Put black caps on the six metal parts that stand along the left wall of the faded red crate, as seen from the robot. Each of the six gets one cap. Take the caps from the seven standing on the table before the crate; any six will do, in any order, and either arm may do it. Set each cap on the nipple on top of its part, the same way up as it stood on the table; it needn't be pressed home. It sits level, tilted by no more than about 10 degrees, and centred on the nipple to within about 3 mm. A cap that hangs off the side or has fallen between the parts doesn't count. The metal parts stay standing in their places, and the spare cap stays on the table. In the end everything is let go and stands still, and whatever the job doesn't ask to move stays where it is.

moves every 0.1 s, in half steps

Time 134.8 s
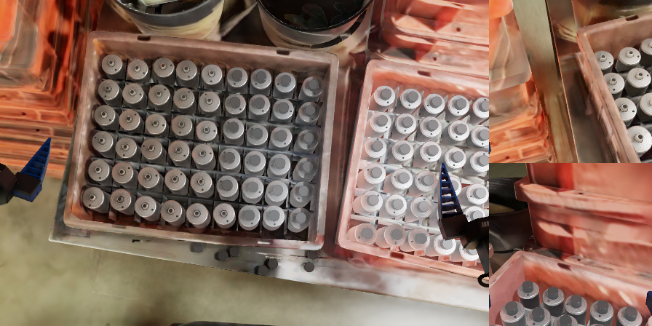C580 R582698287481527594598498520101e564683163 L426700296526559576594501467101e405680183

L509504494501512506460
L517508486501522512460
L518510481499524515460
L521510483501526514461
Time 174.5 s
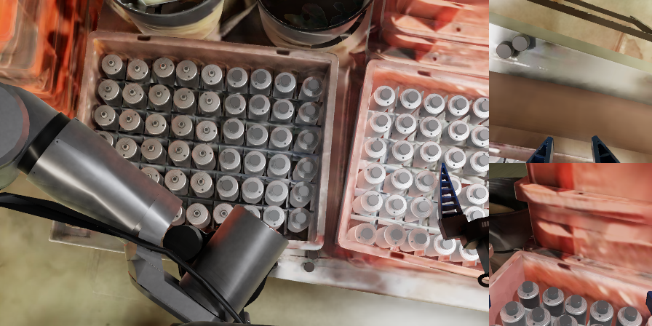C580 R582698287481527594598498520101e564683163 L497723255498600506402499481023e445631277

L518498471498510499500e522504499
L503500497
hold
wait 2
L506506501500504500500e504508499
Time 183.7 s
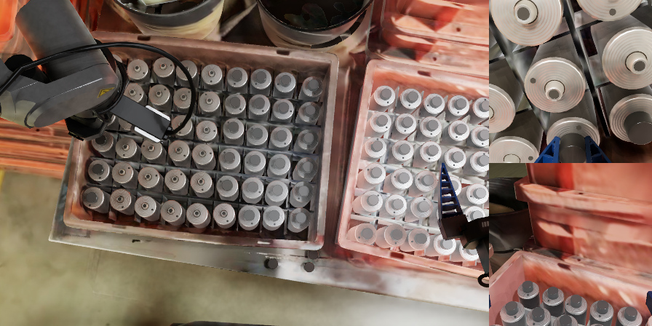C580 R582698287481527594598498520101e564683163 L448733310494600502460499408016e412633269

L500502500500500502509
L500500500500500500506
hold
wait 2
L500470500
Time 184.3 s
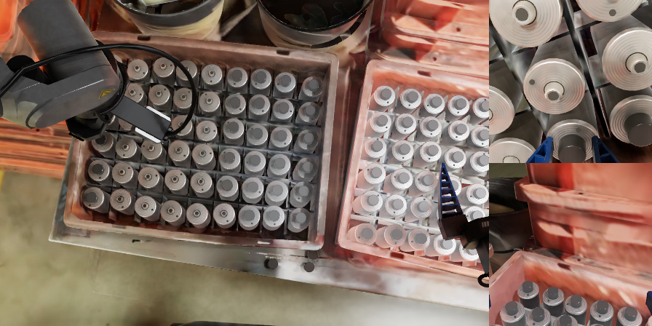C580 R582698287481527594598498520101e564683163 L448732309494600502460499408024e411632269

L502440500
L528424479502516500500
L550424451502532500500
L537456466500522500500
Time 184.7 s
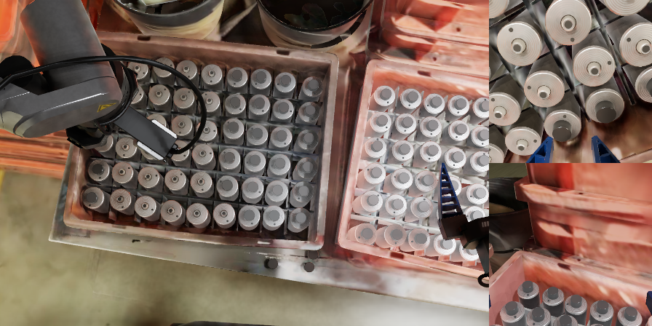C580 R582698287481527594598498520101e564683163 L454719304494600503449499414024e410625268

L511486493
hold
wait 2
L516502490500506500500e507502504
L556508468500522500500e528508516
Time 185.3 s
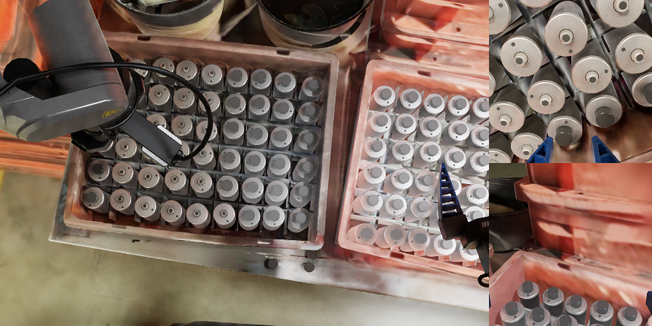C580 R582698287481527594598498520101e564683163 L457719301494600503445499417024e412625269

L606516436498540500500e558514529
L641518400498556500500e587520537
L650516371500566500500e605524534
L640512353500570498500e613524526
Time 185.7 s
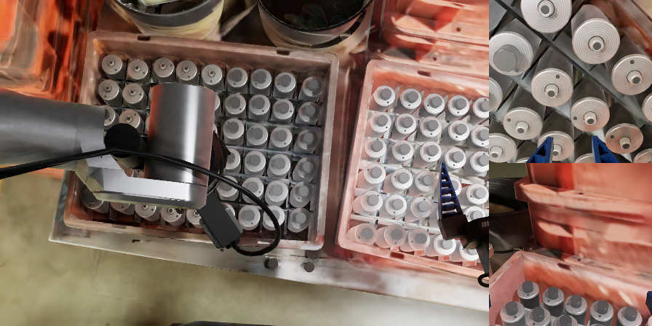C580 R582698287481527594598498520101e564683163 L485722280496600504416499446024e429629275

L617508346499570496500e613520516
L587502358501562496500e602516506
L558500383501548496500e580512499
L532500427501530496500e549508499
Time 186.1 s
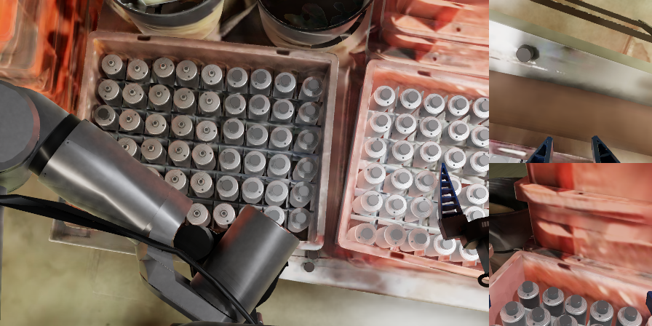C580 R582698287481527594598498520101e564683163 L502723253501600505402502482024e448632277

L510500473500512498500e518502498
hold
hold
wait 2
L511514502500502500500e506514499
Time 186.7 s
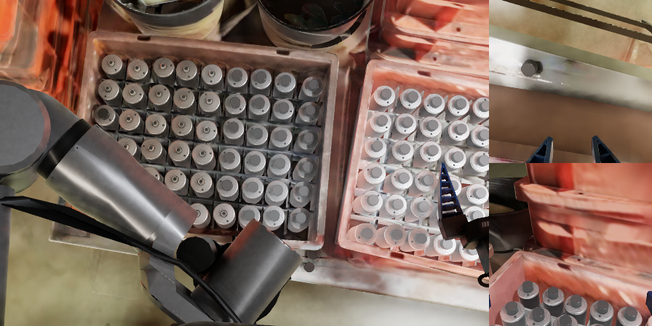C580 R582698287481527594598498520101e564683163 L503723251502600505401502485024e450635277

L532550507500512498500e517552492
L551592506501522498500e526592481
L553614500502524500500e531610468
L545608489500522500500e528602462
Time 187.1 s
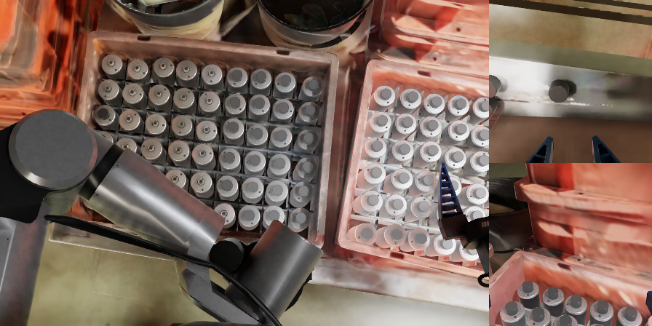C580 R582698287481527594598498520101e564683163 L512739254504600507400504500024e455648273

L526574488500514500500e518568471
L508532492e507528486
L503508495
hold
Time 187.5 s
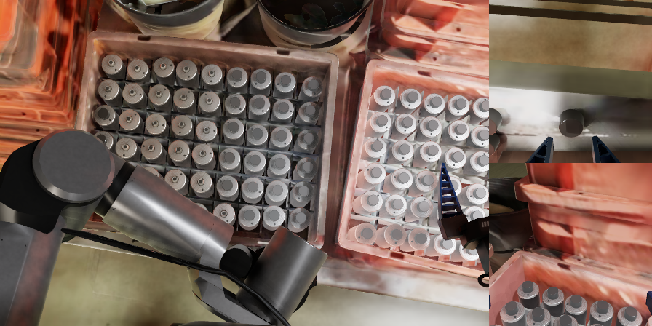C580 R582698287481527594598498520101e564683163 L515748252504600507400504506024e457656270

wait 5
L500504500500500500505
L500506500500500500505
L500508500e512484505
L500508500e515480505
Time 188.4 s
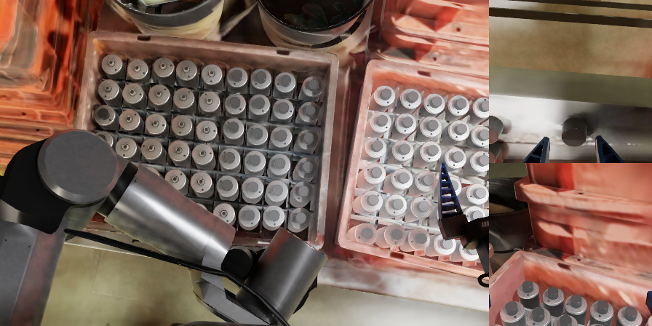C580 R582698287481527594598498520101e564683163 L515749252505600506400504506028e458656270

L499508504
L499508502
L500506502
L500508502
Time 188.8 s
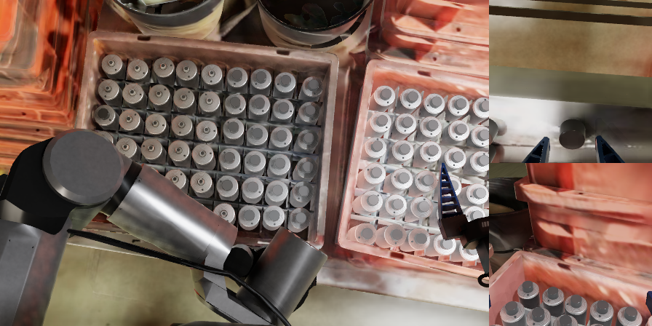C580 R582698287481527594598498520101e564683163 L515751252504600507400504506028e459655270

L500508500
L500508500
L500508500
L500510500
